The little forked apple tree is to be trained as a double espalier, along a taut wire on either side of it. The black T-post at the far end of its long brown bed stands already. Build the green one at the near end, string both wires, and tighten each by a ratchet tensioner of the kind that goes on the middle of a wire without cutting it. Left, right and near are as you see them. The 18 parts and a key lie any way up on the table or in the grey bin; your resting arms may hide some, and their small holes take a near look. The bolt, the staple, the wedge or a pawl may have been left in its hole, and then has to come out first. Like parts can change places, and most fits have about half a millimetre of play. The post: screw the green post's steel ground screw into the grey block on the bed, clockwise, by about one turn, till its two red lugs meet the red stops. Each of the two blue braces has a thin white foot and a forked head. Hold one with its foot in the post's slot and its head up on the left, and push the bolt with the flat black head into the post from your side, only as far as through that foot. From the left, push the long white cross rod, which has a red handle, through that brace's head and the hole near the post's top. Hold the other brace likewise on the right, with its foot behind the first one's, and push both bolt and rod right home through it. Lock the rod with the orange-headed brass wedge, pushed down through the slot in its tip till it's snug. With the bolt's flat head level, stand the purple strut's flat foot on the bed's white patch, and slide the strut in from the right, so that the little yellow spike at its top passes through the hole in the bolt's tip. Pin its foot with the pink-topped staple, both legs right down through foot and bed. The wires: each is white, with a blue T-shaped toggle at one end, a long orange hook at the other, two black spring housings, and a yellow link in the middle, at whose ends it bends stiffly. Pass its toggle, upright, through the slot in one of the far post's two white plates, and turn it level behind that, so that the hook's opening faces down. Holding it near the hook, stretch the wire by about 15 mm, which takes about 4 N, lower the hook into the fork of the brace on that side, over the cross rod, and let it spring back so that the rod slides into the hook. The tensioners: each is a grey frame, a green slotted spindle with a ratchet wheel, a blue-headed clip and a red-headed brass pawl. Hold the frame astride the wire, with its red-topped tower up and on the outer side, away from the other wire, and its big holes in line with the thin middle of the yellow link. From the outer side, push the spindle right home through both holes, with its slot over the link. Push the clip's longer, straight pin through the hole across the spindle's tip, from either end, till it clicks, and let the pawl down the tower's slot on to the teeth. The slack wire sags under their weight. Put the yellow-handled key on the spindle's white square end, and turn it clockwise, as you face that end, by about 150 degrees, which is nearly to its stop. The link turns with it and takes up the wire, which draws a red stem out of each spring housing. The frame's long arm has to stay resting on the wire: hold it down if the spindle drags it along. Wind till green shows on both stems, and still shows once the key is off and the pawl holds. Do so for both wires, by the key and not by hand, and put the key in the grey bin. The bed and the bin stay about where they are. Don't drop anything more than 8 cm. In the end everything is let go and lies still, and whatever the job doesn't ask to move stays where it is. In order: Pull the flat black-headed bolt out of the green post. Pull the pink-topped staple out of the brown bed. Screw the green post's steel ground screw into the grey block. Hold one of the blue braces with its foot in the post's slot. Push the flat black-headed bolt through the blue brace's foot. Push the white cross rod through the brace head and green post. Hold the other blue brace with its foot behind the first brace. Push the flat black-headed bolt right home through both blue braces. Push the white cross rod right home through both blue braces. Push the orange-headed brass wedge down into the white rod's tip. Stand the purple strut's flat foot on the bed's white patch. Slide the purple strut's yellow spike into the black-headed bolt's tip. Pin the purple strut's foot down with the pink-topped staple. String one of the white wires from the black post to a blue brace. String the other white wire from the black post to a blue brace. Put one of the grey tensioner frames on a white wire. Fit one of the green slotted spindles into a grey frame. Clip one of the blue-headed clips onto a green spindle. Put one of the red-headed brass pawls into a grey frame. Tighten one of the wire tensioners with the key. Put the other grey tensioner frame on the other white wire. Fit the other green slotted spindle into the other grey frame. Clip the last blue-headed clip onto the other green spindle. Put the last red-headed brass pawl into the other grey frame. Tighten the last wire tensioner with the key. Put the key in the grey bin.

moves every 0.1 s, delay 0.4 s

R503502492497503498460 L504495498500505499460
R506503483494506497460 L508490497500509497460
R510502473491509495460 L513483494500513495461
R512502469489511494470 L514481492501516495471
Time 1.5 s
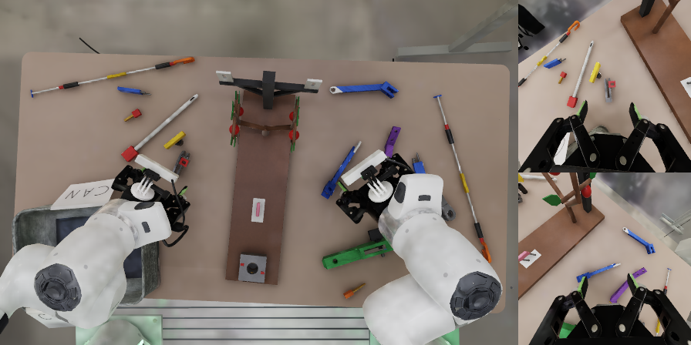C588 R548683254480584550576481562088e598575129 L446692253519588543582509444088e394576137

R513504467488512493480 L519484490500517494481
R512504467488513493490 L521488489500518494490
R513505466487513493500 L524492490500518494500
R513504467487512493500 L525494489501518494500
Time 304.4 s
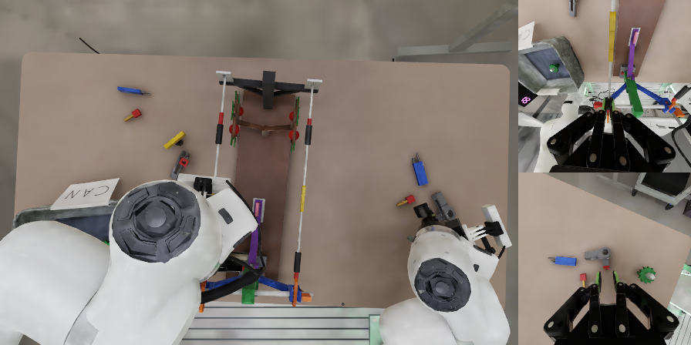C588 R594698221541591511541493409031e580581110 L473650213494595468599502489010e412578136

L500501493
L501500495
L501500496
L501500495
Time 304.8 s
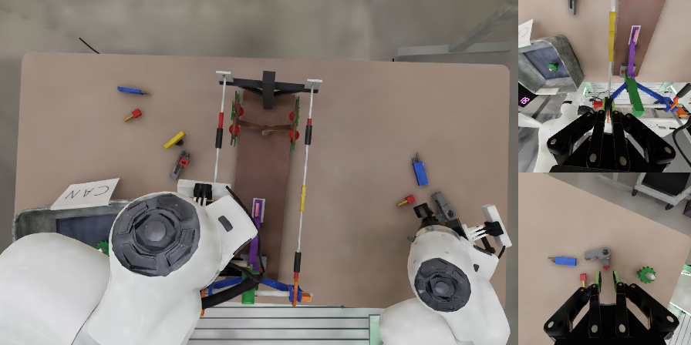C588 R594698221541591511541493409031e580581110 L473650211494595468599502489010e413578134

L501500496
L500500496
L500500498
hold
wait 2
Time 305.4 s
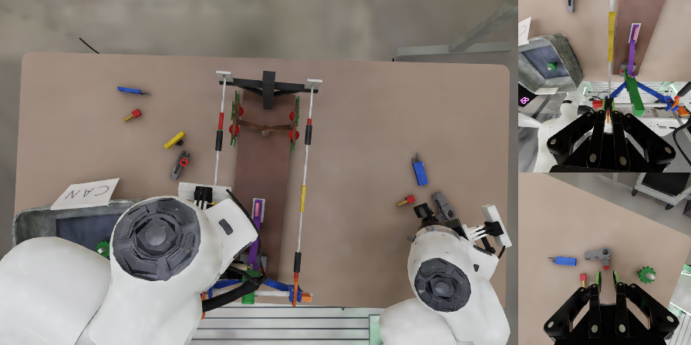C588 R594698221541591511541493409031e580581110 L473650210495594467599502489010e413578133

L500502501501499500490
L500505503
L500508503502500500490
L500509502503500501490
L500506501
L500505501
L500506502502500500490
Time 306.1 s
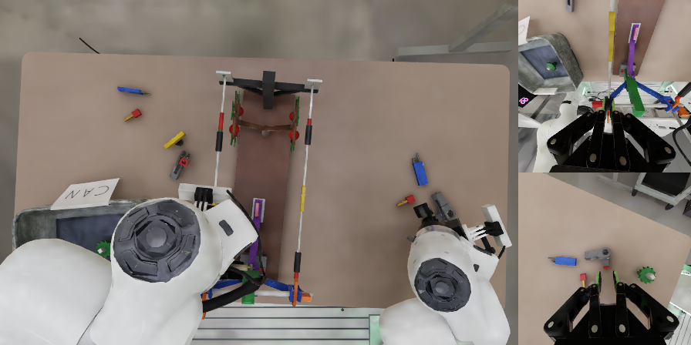C588 R594698221541591511541493409031e580581110 L473652210495595468599502489010e413578132

L500507503
L500507501503500500490
L500507501
L500505501502500499490
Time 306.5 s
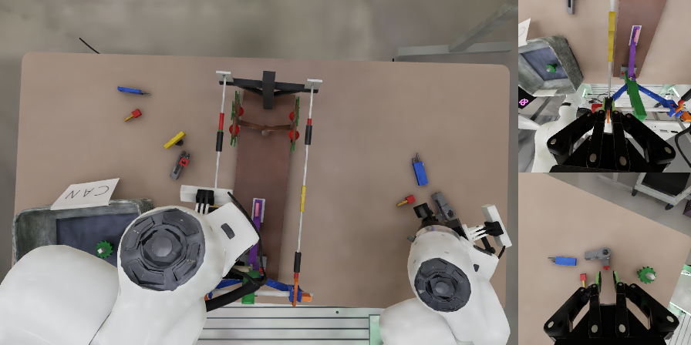C588 R594698221541591511541493409031e580581110 L473654210494596471599502489010e414578130

L500503501
hold
hold
hold
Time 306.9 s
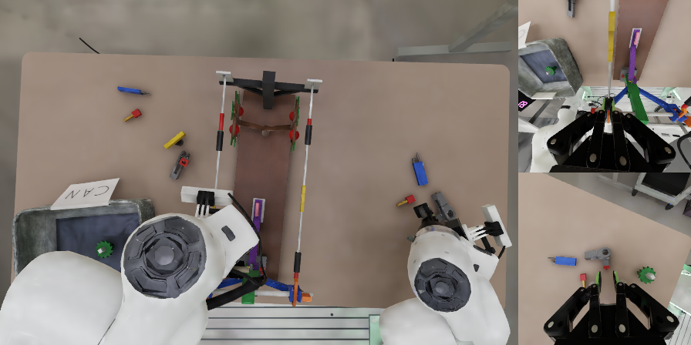C588 R594698221541591511541493409031e580581110 L473656210495596473599502489010e414578128

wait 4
L501500503
L501500506
L501500508
L501499509
L501499509
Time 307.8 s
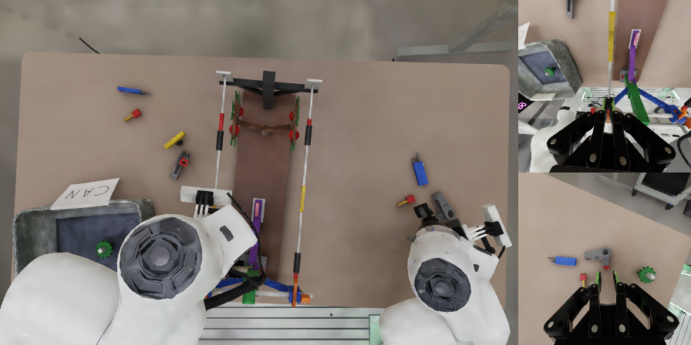C588 R594698221541591511541493409031e580581110 L473657211495596474599502489010e414578128

L502499510
L501499510
L501498511
L501498508
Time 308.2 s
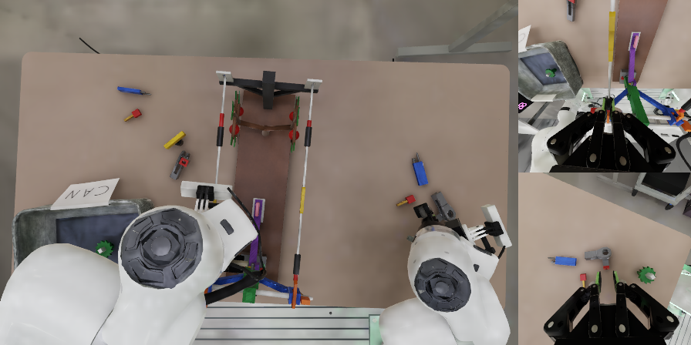C588 R594698221541591511541493409031e580581110 L473657213495596473599502489010e413578131

L501498507
L501498505
L501498505
L501498505
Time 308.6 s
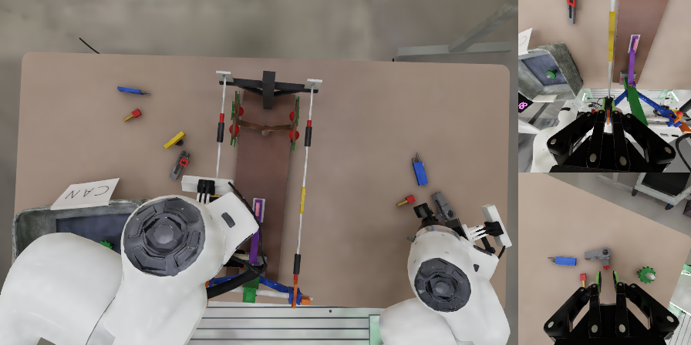C588 R594698221541591511541493409031e580581110 L473657215495596473599502489010e413578133

L500498505
L500499505
L499500502
L499500502
L500499501
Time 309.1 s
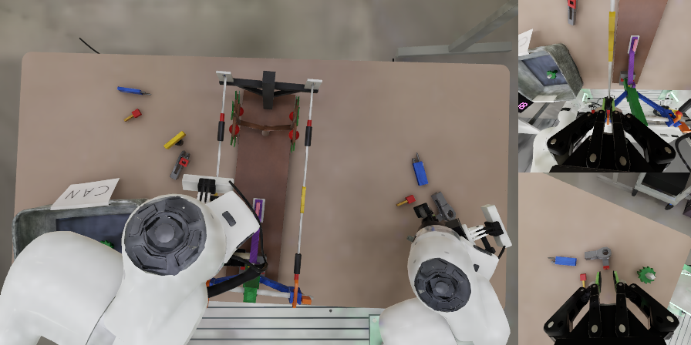C588 R594698221541591511541493409031e580581110 L474656216495596473599502489010e413578134

hold
hold
hold
hold
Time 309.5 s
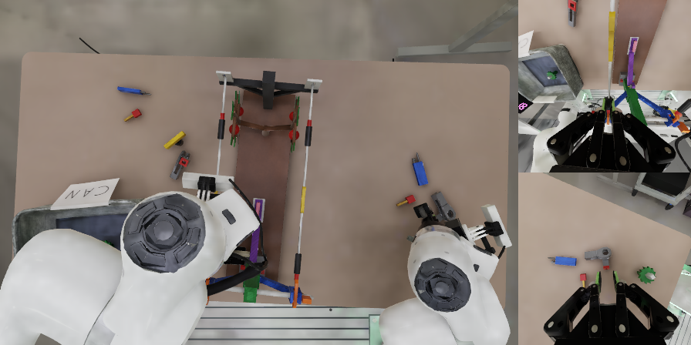C588 R594698221541591511541493409031e580581110 L474656216495596473599502489010e413578134

hold
hold
hold
hold
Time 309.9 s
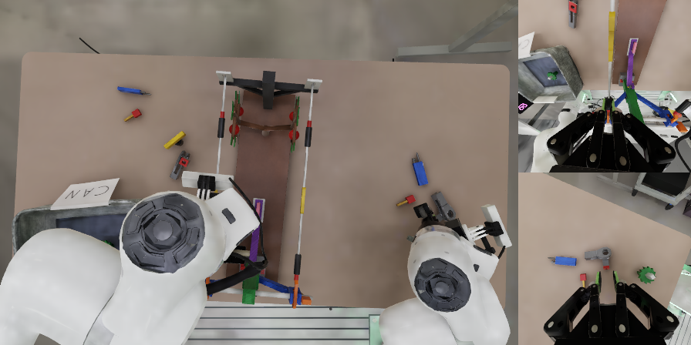C588 R594698221541591511541493409031e580581110 L474656216495596474599502489010e413578134

L500500500500500501514
L500500500500500501513
L500500500500500500513
L500500500500500500505
L500500500
hold
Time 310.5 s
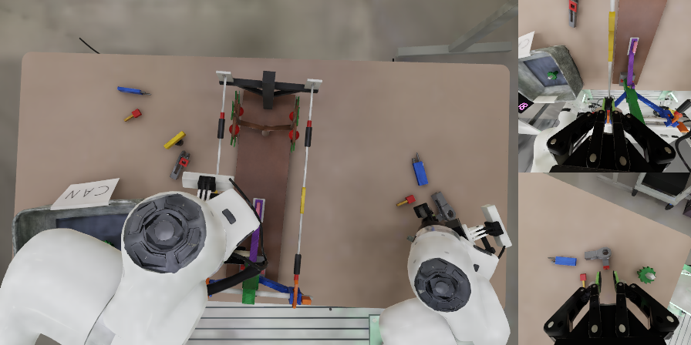C588 R594698221541591511541493409031e580581110 L474656216495596474599503489021e413578135

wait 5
L500493502
L501485504
L501477506
L501476507
L500486504
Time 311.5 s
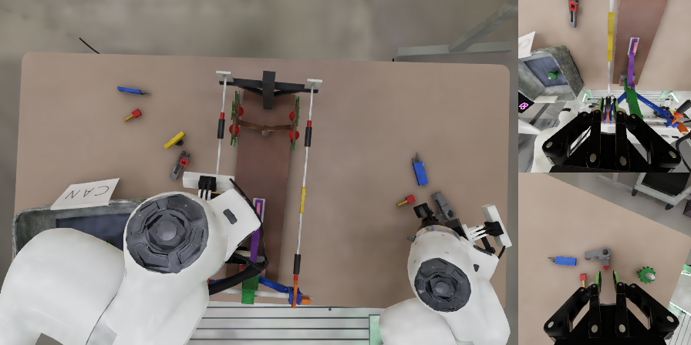C588 R594698221541591511541493409031e580581110 L474656216495596474599503489023e413578135

L500496501
L500503499
hold
hold
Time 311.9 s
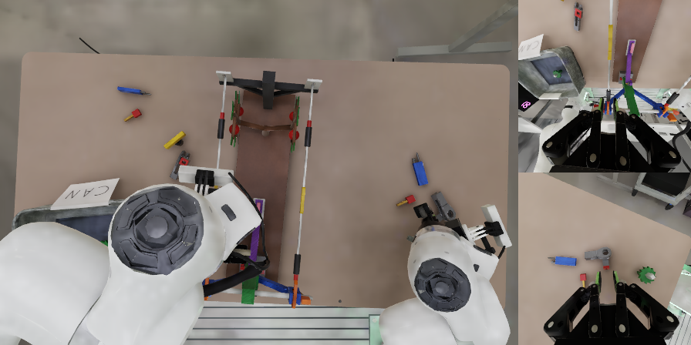C588 R594698221541591511541493409031e580581110 L474647219495596474599502489023e412577137

hold
hold
R502507501
R505515502
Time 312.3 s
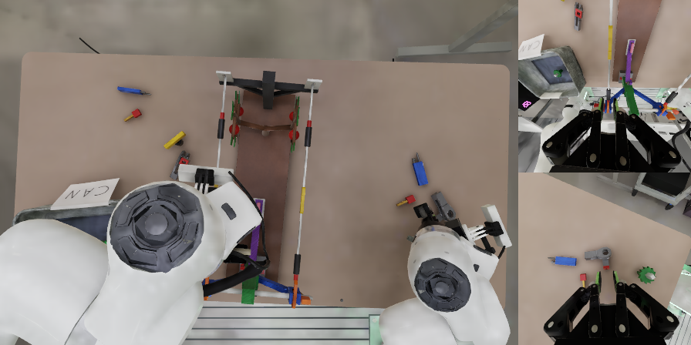C588 R594698221541591511541493409031e580581110 L474648218494596474599503489023e412577138

R508522504
R509524505
R506516504
R503510503
R501504502501499500469
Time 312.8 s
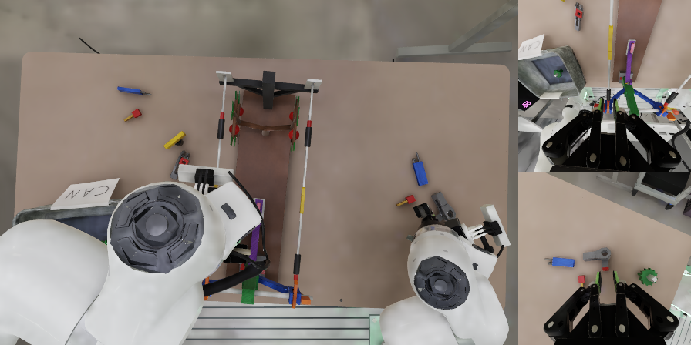C588 R597703221540591511541493409031e580580114 L474648218494596474599503489023e412577138

R500502501500499500469
R500502500500500501472
R500501501500500501482
R500501501500500501483
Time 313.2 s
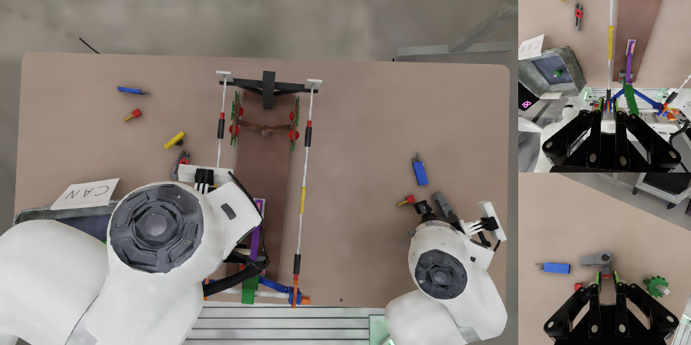C588 R598707222541591511541493409028e579579119 L474648218494596474599503489023e412577138

R499501501500500500483
hold
hold
hold
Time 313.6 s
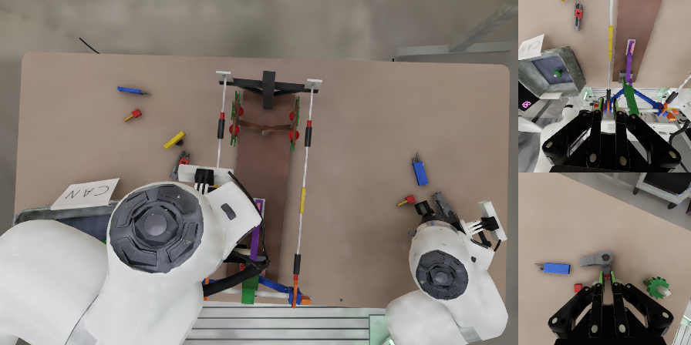C588 R598707222540591511541493409017e579579119 L474648218495596474599503489023e412577138

hold
R500496499
R500491499
R500484499
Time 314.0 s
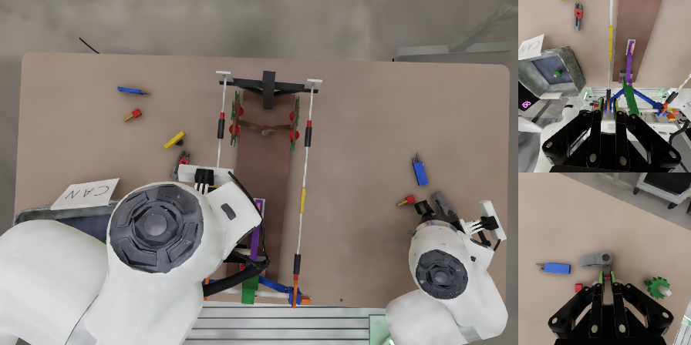C588 R598707222540591511541493409017e580579118 L474648218495596474599503489023e412577138

R501478500
R500478499
R500479499
R501488499
R501495499
hold
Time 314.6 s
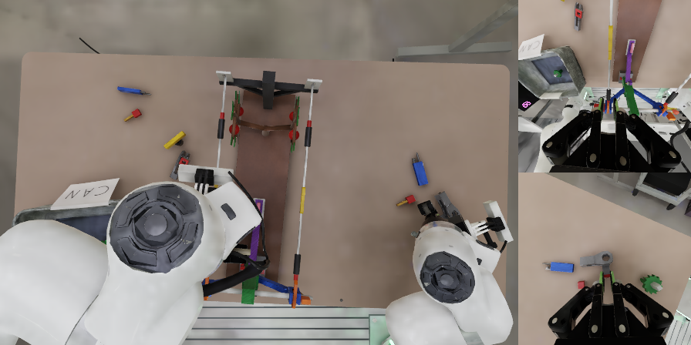C588 R598699222540591511541493409017e580580113 L474648218495596474599503489023e412577138

hold
R500498501
hold
hold
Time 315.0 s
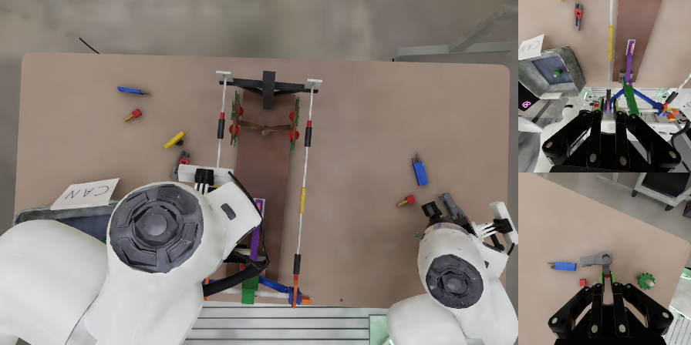C588 R598698222540591511541493409017e580581110 L474648218495596474599503489023e412577138

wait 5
R490490501 L499496501
R480481503 L497493502
R473473504 L488496501501497500500
R474474503 L480503499501494501500
R477478503 L478508498501493501500
R476478504 L477512498501493501500
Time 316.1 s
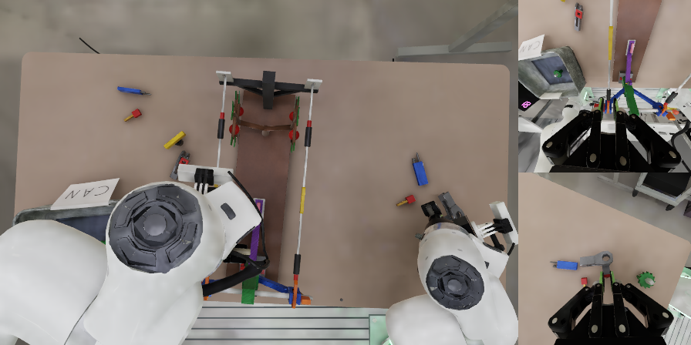C588 R594694223540591512542493409017e580581109 L474647219495596474599502489023e412578136

R475477504 L472514498501491501500
R474476504 L467516497501490502500
R485486502 L482510497501495501500
R485486503499501501490 L483510497501495501500
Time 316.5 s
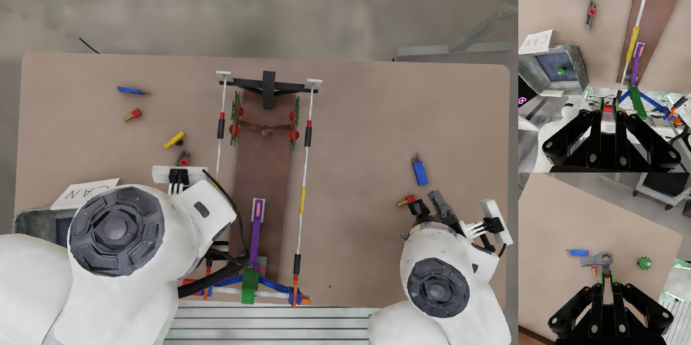C588 R584683225540591512541493409017e580582107 L465649219496597475600504499023e414578130

R480483504499502503490 L477512498501492500500
R472475505499502504490 L466517497501490500500
R482484503 L480511498501494500500
R485487503499503505490 L482510497501495500500
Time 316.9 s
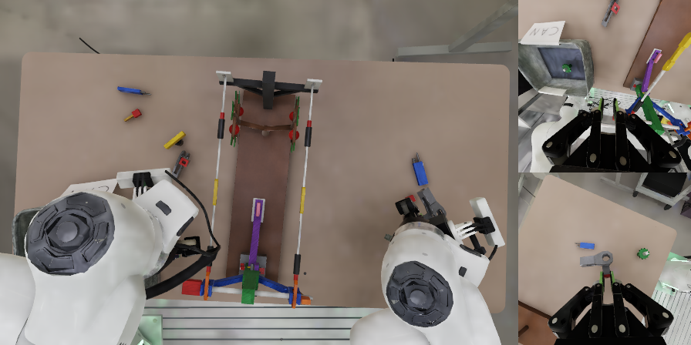C588 R575675226539591511541494409017e581582107 L454655218496597476599507512023e416580123

R480484504499504509490 L477512497501492500500
R472474506498505512490 L466517496500490499500e497502489
R483484503498503507490 L480511498500495500500e496500495
R484487503498503506490 L483509498500496500500
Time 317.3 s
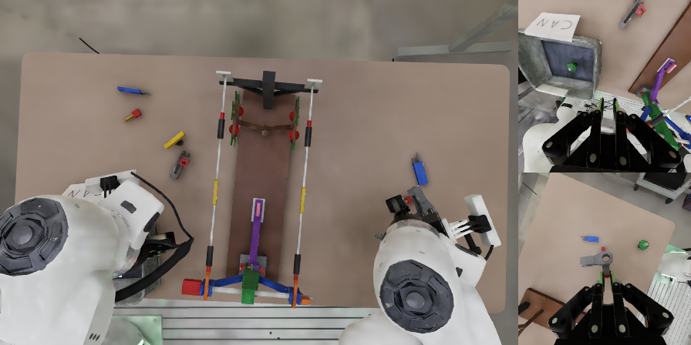C588 R567667227533594510538496408017e581581109 L443660218499597477597506523023e416581118

R480484504498504508490 L477512497501493500500
R472474505498505512490 L466518496501491498500
R484483504498503507490 L479511498500495498500
R484488503498503506490 L483509498500496499500
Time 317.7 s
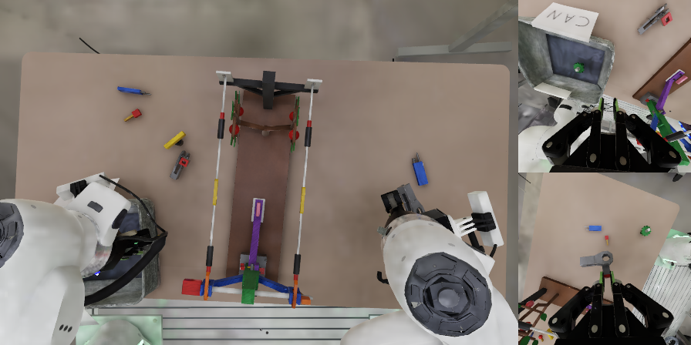C588 R558659229521598507534499406017e583580111 L433665217502597477594506533023e416582115

R477485504498504508490 L478511498500493499500
R470476506498505512490 L466518497500491498500
R484485504498503507490 L479512498500496498500
R482491503498503507490 L485510498500497498500
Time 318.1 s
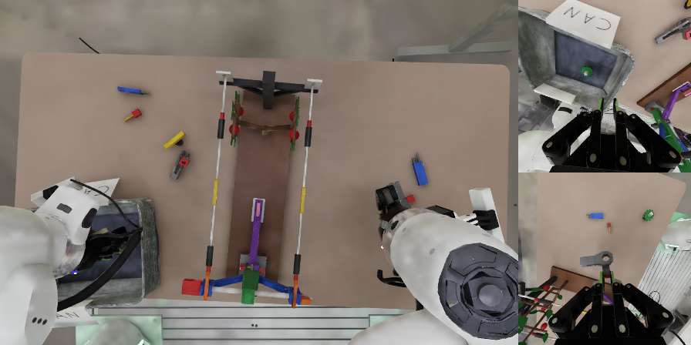C588 R549651230509600504529501404017e584579114 L423670216506597478591504542023e417582114

R473489504498504509490 L481512498499494498500
R466482507498505512490 L470518497499492497500
R482489506499503506490 L482511499499496497500
R481494505499503506490 L493509499500499499500e491496504
